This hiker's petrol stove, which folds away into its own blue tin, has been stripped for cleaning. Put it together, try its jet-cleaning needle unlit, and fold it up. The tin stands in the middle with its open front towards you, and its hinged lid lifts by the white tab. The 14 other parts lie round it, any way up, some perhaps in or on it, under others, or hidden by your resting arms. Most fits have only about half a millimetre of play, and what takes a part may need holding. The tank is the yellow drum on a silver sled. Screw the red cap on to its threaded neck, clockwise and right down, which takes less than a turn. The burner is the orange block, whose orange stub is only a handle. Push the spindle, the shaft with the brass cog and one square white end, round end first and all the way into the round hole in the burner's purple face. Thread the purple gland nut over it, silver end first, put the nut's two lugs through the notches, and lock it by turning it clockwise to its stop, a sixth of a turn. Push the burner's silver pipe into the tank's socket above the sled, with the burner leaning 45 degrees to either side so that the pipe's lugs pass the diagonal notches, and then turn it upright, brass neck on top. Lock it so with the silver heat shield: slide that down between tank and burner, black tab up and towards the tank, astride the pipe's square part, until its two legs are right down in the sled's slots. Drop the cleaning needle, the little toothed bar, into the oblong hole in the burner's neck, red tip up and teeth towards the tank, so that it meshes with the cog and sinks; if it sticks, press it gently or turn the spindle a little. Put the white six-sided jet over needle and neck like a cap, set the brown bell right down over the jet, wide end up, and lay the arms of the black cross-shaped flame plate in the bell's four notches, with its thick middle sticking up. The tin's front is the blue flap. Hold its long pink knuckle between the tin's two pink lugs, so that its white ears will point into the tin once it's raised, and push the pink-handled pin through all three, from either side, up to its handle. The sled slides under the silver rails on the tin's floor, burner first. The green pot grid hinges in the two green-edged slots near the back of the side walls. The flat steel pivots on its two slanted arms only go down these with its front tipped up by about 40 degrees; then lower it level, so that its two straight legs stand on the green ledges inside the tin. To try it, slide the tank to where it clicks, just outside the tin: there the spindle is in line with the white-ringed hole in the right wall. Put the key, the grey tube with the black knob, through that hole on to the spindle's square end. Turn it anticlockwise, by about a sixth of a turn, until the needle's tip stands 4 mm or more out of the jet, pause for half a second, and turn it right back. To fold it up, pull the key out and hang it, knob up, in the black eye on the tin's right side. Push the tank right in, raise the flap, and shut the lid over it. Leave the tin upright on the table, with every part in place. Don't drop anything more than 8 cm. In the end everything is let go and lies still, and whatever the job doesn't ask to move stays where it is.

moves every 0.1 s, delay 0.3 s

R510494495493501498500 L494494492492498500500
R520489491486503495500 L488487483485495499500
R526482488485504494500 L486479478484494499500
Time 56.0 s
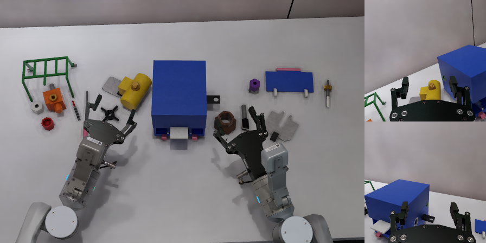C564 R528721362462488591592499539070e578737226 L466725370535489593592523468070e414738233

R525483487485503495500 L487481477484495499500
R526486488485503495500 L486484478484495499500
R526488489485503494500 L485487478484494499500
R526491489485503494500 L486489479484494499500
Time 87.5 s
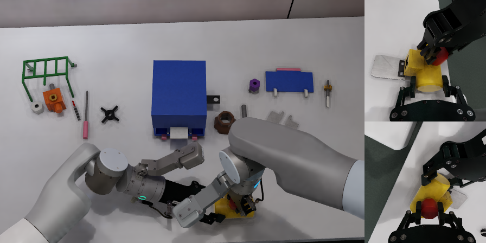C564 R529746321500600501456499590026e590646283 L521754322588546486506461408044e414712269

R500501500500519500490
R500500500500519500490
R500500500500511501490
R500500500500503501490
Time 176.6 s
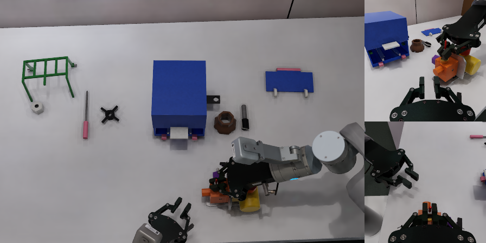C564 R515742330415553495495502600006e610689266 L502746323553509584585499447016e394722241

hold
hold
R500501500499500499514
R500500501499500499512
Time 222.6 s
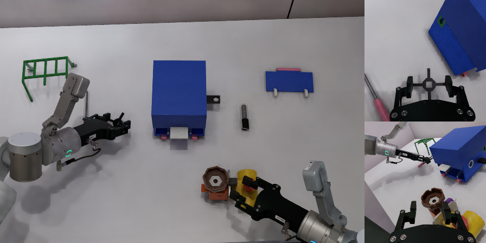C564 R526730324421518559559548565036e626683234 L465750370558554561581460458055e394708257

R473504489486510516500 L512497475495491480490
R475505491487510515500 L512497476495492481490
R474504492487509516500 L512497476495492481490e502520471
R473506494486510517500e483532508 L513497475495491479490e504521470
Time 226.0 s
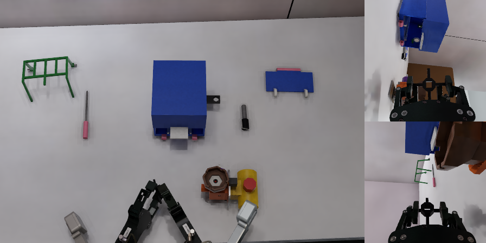C564 R492740328451513586517598495024e597725240 L487741328545498589483402506055e407737208

R499500500500500500480
R499500500500500500480
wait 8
L501499499500500500514
L501499499500500500511
L502500499500501500509
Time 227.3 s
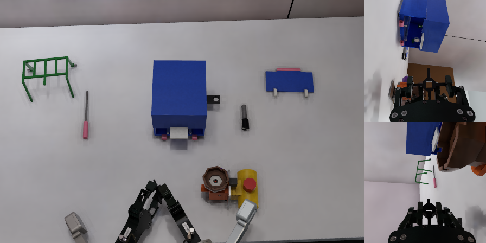C564 R492740328451513586517598495021e596726241 L487741328545497589483402506055e407737208

L498503501
L497503502
L497502502
L498501502
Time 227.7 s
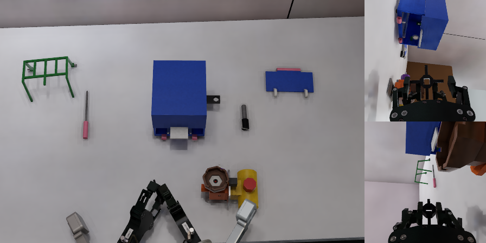C564 R492740328451513586517598495021e596726241 L488740327546497589483402505065e407737207

L495500495
L493500488501500502500
L491500483503501504500
L491499482504502506500
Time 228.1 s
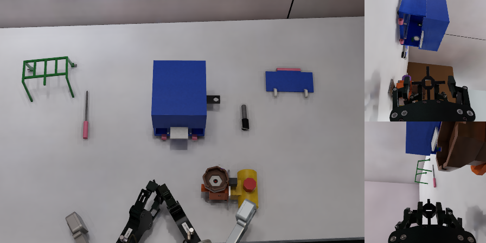C564 R492740328451513586517598495021e596726241 L487741327546497589483402505065e406736207

R501499500 L496498489505504509500
R501498500500500499490 L501497497507505511500
R507484501506495492490 L505495504510507516500
R512469503512490485490 L506494506513509519500
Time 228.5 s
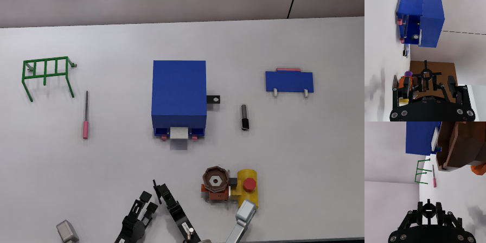C564 R492740328451513586517598495021e598724241 L484740322549497587492400501065e401733205

R519462506517487481490 L506492508515511523500
R520463507519486479490 L506492509516511525500
R523472507519486478490 L506491510517511526500
R523479507519486478490 L507492510517512526500
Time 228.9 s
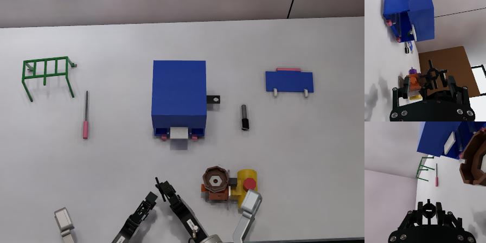C564 R495731328442511581533594511021e605717244 L487738323560497580517403483065e395730211

R523486508519487478490 L507491510518512526500
R523489508519487478490 L506491511518511526500
R523493508518487478490 L506491510517511526500
R524495509518487478490 L506490510517511526500
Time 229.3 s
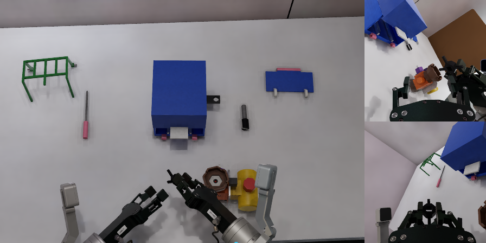C564 R502723329429511570553573543021e616701246 L489736327572504569546423456065e390725221

R524501509519487478490 L506489511517512526500
R524506509519487478490 L507489510517512525500
R522517508517487480490 L506489511517511524500e501489526
R521523508516488481490 L506491509516511523500
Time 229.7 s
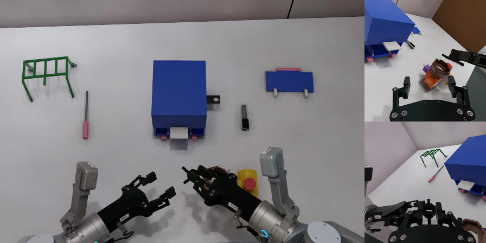C564 R509722331420517558559540570021e621691245 L492733330579518558559456432065e387719231

R516522506511492485490 L500492507512508517500
R511515504507495490490e500495505 L494493505509505512500
R505507502504497496490 L483498502505503508500
R503501502 L477499500502502504500
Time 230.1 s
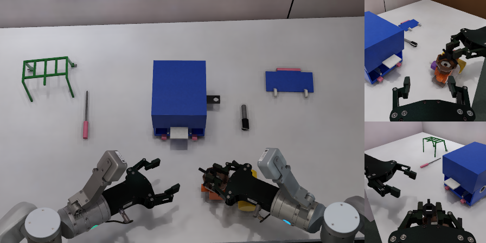C564 R517729333417527549552507585021e622688245 L494730333580531552557491418065e386714239

L480500500
L486499501501500501500
L494500500
L498501500
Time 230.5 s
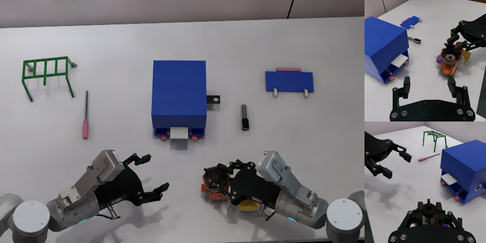C564 R518731334417528548550503586021e622687246 L486729334579534551555499416065e383710239

hold
hold
R500503500498500500490
R500506499497500500490
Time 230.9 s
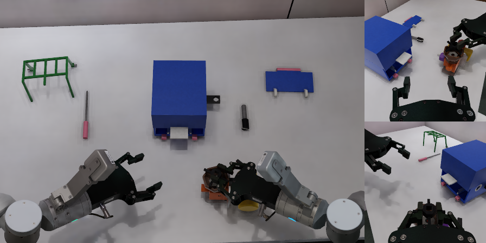C564 R518731334417528547550503587021e622687246 L485729334579534551555499416065e382709238

R499505499
R499503499
hold
hold
hold
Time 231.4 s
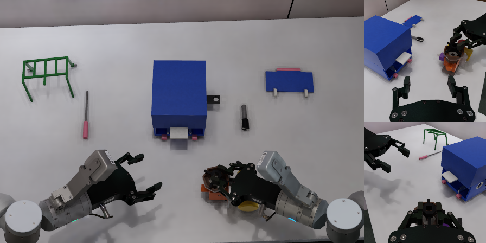C564 R518732334417529547550504587021e622687246 L485729334579534551555499416065e382709238

hold
R500503500
R500505500
R500506500499500501490
R500506499
R500504500
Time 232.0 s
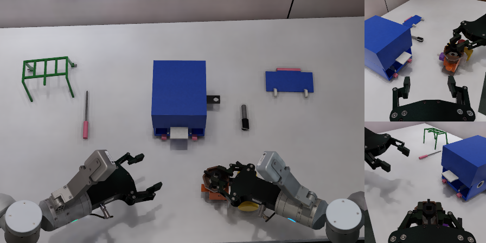C564 R518734334417529547550505586021e622687246 L485729334579534551555499416065e382709238

R500503500
R500502499
R500502499
R500502499
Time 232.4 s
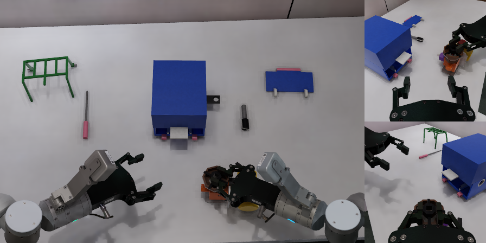C564 R518735334416528547550506586021e622688246 L485729334579534551555499416065e382709238

R500502499
R500502499
R500502499
R500502499
R500502499499500500514 L502501504501495500500
R500502499499500500505 L504503508502491500500
L509505508502488499500
L510506510502486498500
L512506509501486498490
L512507509501486498490
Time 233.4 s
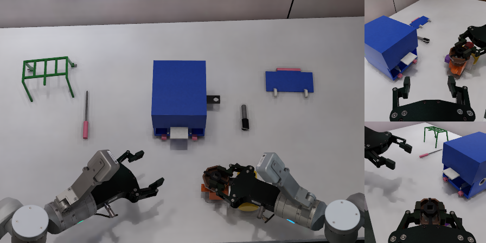C564 R518735333416529546550506586026e622688247 L486730337572532562565502424065e384712238

R504498499 L512506508502487498493
R507497497 L511507507502488498500
R516494492 L510506507502488498500
R523490488 L510506508501488499500
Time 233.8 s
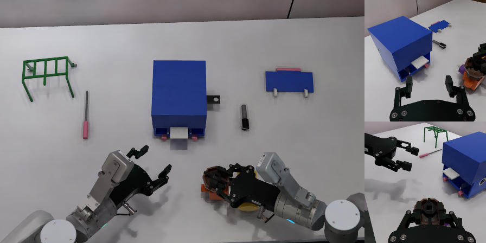C564 R518735333416529546550507586026e622687245 L489732342558529576579502439056e391720239

R518491492 L511507510501486499500
R508493498 L512508512502484498500
R500494500 L516511515503479497500
R499494501 L518512518503475497500
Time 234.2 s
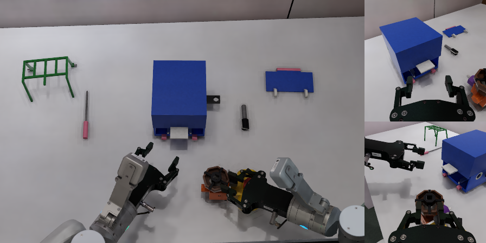C564 R525734330417530546550507586026e624684242 L492734347542525587590503456056e403728241

R499495501 L520512515502479497500
R499495501 L517510514502482498500
R500496501 L510508511501487499500
R500497501 L509505506501492499500
